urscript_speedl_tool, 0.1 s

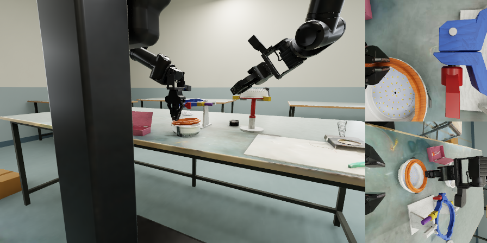R 216 7 735, -65 57 50, 62 0 79, 39. L -36 144 892, -2 100 0, 88 2 -48, 7. Camera 212, 0 18 98, 100 0 0

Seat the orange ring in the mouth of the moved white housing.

speedl(in_tool([0.000, 0.000, 0.000, 0.00, 0.00, 0.00]), a=5) # right
rq_move(160) # right
speedl(in_tool([-0.003, 0.011, 0.006, 0.32, 0.00, 0.00]), a=5) # left
rq_move(255) # left
